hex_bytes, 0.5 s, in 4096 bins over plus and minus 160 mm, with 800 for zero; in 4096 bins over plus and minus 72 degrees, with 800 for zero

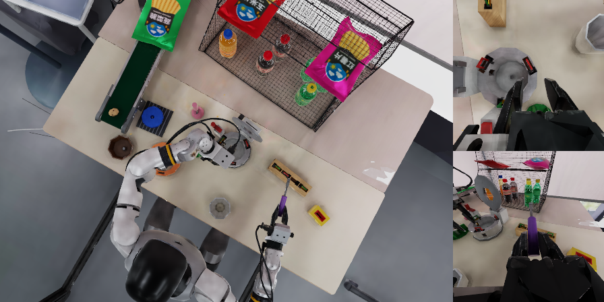R 174 1116 -76, 23 31 92, 97 0 -25, 16. L -13 1194 84, 41 86 -29, -60 2 -80, 34. Camera 1268, 0 100 9, 100 0 0

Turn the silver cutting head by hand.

800800800800800800FFF80E7F37F97F87FC80898A
